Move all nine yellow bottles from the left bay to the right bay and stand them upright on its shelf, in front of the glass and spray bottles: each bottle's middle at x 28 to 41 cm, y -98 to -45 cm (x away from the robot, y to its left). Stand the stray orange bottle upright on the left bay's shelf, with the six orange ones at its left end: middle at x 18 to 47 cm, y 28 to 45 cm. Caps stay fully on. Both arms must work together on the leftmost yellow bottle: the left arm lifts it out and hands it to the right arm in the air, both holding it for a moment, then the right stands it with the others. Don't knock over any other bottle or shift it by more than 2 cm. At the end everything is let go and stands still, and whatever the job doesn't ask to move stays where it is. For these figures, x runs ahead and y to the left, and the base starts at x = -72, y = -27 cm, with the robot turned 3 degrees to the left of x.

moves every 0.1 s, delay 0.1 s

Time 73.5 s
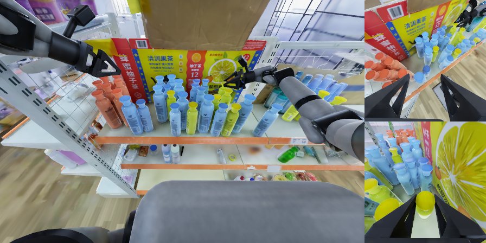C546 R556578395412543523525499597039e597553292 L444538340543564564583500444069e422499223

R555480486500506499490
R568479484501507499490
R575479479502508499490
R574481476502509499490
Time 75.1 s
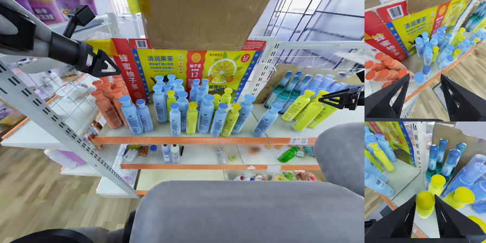C546 R662577361454549574585501552039e623542258 L444538340543564564583500444069e422499223

R517498509506512502490
R509502507504507501490
R503501506503503500490
R501502504
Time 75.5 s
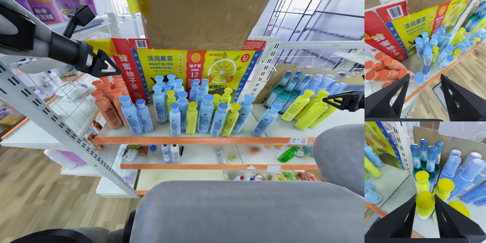C546 R667578363462544581591500542039e623544258 L444538340543564564583500444069e422499223

R500500503
R500501503
R500501502
hold
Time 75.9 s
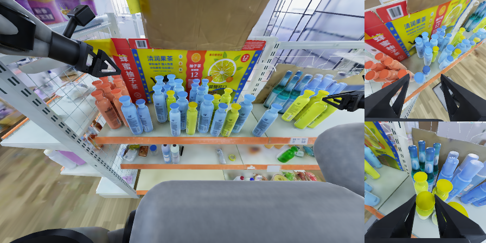C546 R667578364463543582591500542039e623545259 L444538340543564564583500444069e422499223

hold
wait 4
R499500501500499500519
R499500501500500500519
R498500501500500501518
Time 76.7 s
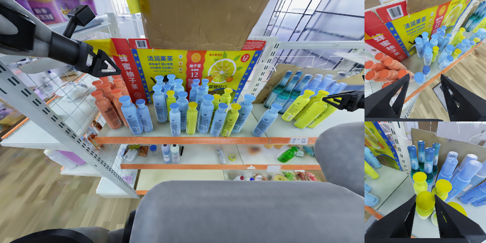C546 R668579364463543582591499541046e623545259 L444538340543564564583500444069e422499223

R498496501
R500492502
R500492502
R500494502
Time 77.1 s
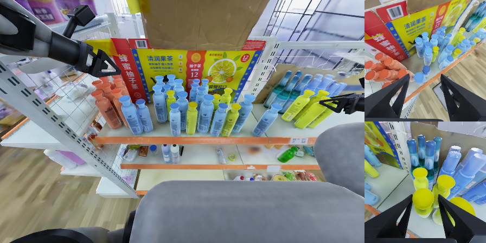C546 R667581364463544582591500541056e623546259 L444538340543564564583500444069e422499223

R499493499
R498489498500499500500
R494482498498498498500
R490479498496497498500
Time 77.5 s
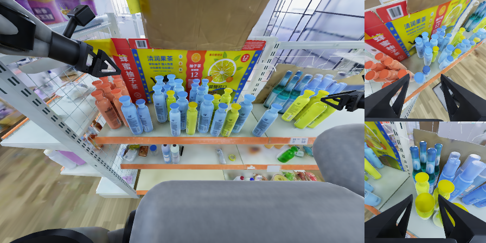C546 R666577364461542582590500543056e623543258 L444538340543564564583500444069e422499223

R477475502493493496500
R469472505491490494500
R449471509488485492500
R436471510487482491500
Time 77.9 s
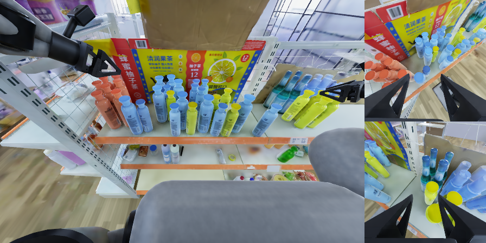C546 R653569365454555570584501554056e624533256 L444538340543564564583500444069e422499223

R427473510488482490500
R426477508490483490500
R422488504490483491500
R422493503491484491500
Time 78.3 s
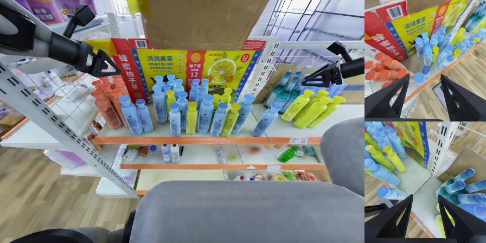C546 R624560368450573548569499573056e623529259 L444538340543564564583500444069e422499223

R421495503492485490500
R420496503493485490500
R421498505494485490507
R423501506494486490507
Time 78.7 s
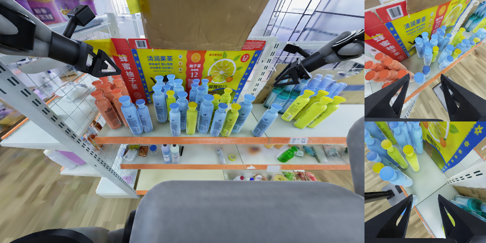C546 R597562367454584530555500584057e620530265 L444538340543564564583500444069e422499223

R436507508496490493500
R446508510499492496500
R467509509500496497500
R478511507
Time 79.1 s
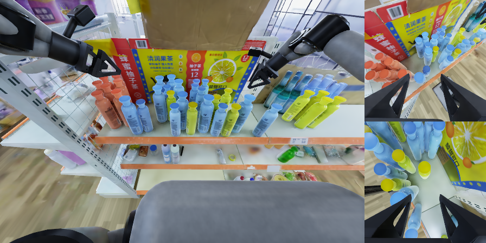C546 R574566369459589520543500590062e614533276 L444538340543564564583500444069e422499223

R489506506
R495504505
R499501503
R501500502
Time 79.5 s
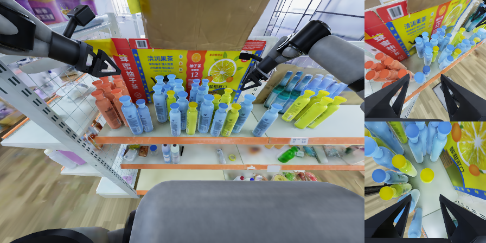C546 R568569371459589518542500591062e612535279 L444538340543564564583500444069e422499223

R501500502
R501500502
R501500502
hold
hold
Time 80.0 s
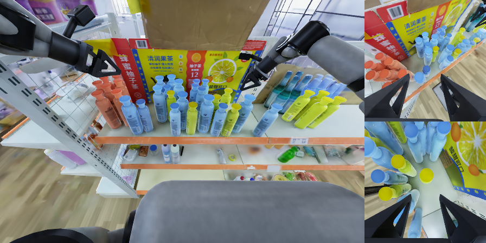C546 R569569371460589519542500591062e611535279 L444538340543564564583500444069e422499223

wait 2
R497503502
R494506503
R486514507
R480519511
R476522511
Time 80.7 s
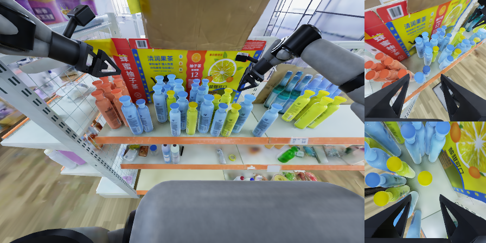C546 R566572374460590520543499590062e610537282 L444538340543564564583500444069e422499223

R475520511
R482514509
R487511506
R493506504
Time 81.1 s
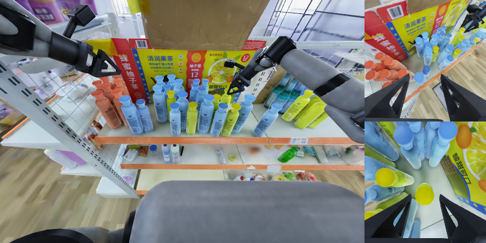C546 R558579377460590519542499591062e605541287 L444538340543564564583500444069e422499223

R496505502
R498503500499500500460
R499502500499500500460
R499501499499500500460
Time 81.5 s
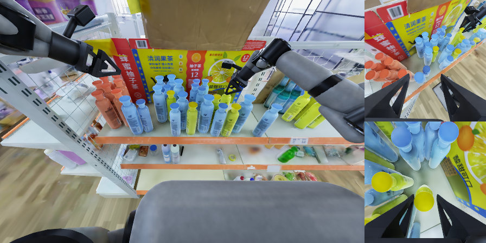C546 R556581378460590520543499590044e604542288 L444538340543564564583500444069e422499223

R499501499500500501462
R500501499500500501463
R500500499500500500462
hold
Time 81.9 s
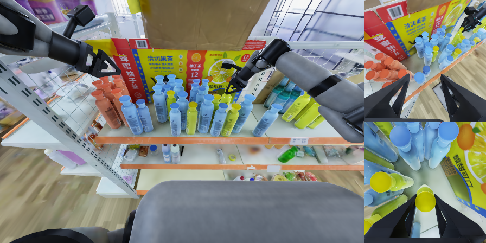C546 R556581379460590520543499590039e604542288 L444538340543564564583500444069e422499223

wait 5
R502494500
R503489499
R516481495500504500490
R530477491500508500490
R551475489501514501490
R564480488501517500490
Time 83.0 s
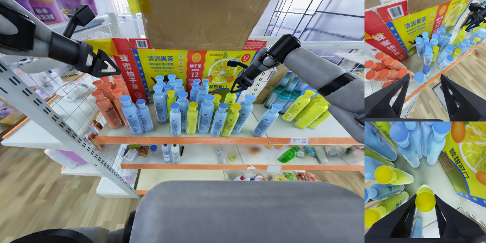C546 R564576376461589522550500587039e607540284 L444538340543564564583500444069e422499223

R575489488500520499490
R577495489500522499490
R577496492500522499490
R577497494500522499490
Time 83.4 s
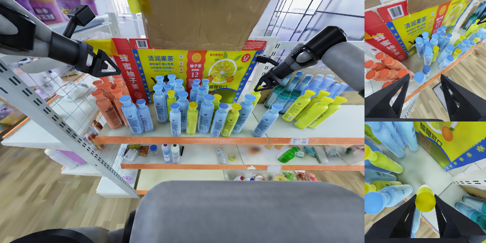C546 R592573372468589532572501570039e615538275 L444538340543564564583500444069e422499223

R577497499500522499490
R578499501500522499490
R571500506500519500490
R567496512502517499490
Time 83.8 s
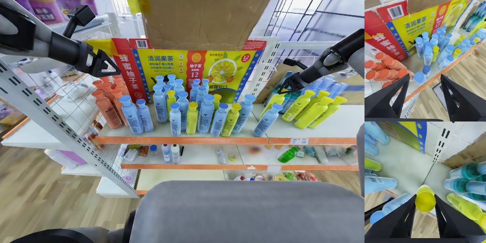C546 R627577371482591538592501540039e617537273 L444538340543564564583500444069e422499223

R545496515503510500490
R526500514502505501490
R511502512
R504504509502500501490
